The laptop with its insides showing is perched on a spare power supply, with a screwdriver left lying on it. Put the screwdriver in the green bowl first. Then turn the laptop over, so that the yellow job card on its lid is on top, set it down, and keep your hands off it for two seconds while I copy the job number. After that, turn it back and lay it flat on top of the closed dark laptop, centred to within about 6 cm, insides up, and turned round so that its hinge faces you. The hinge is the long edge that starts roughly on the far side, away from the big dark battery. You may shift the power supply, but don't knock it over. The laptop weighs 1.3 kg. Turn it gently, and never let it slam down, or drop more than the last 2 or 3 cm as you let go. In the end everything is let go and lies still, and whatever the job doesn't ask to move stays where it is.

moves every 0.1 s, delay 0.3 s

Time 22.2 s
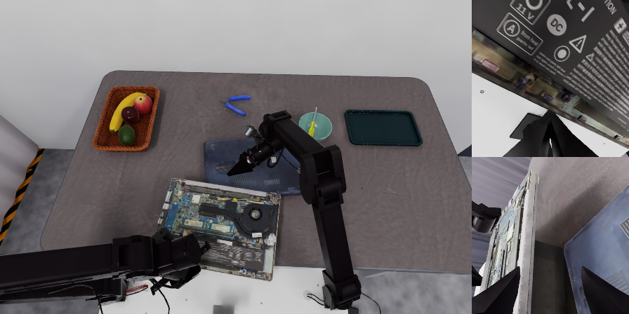C560 R489692343419536453507585553051 L470694272535594497579472555000

L498501507520489500500
L499499504521486496500
L501498501519486492500
L504497502517486488500
L506496503515485485500
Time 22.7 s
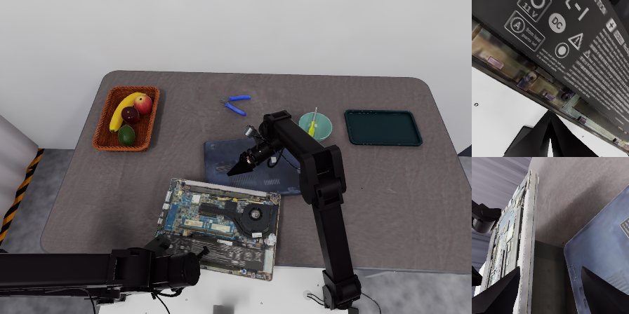C560 R489692343419536453507585553051 L469694273535592520574460554000

L507496504512485483500
L507496505511486483500
L507497505510486482500
L506497504509487481500
L506496505508487480500
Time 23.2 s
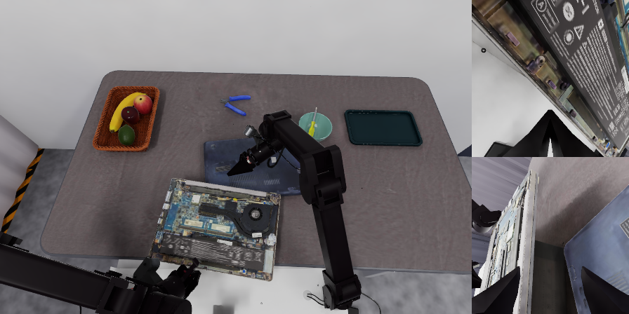C560 R489692343419536453507585553051 L472693273546575547552434553000

L506495505507488479500
L506494506507488478500
L506493507507487477500
L504493507505490484500
L501494506503494491500
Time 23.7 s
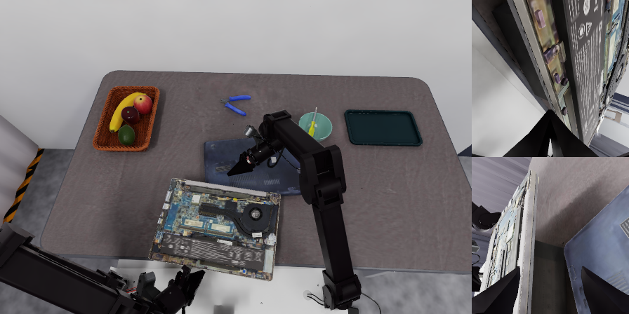C560 R489692343419536453507585553051 L474693273556555563523417551000

L499494506503497495500
L499495506503497497500
L499495506503497498500
L499495506504498498500
L499495505503498498500
